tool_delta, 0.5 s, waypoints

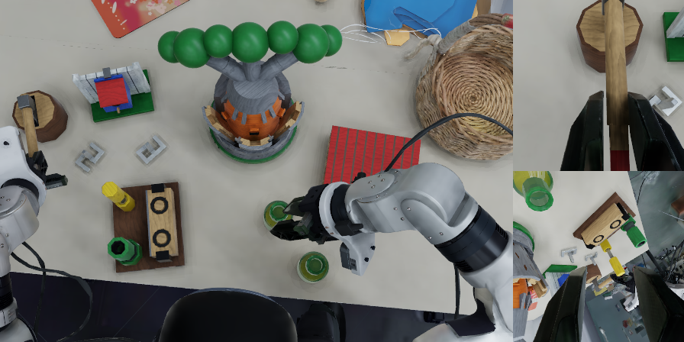R 34 728 116, -64 77 0, -50 -42 -75, 32. L -338 828 230, -17 71 68, 97 0 24, 14. Camera 917, 0 97 24, 100 0 0

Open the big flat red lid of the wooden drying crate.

R506477499488477542516 L500498481499500499524
